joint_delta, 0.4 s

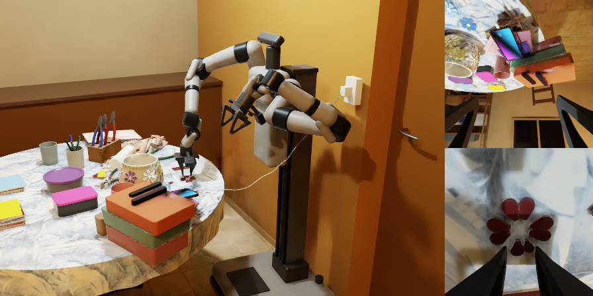R joints -69 31 -98 -99 41 52 -17, 342 -93 18, 1 0 -100, 99 -11 1, 32. L joints 51 78 114 -139 18 -68 -87, 277 262 333, 59 1 -81, -3 100 -1, 89. Camera 797 1715 816, -31 -89 -34, -95 33 0

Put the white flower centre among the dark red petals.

R495483514482530536520494
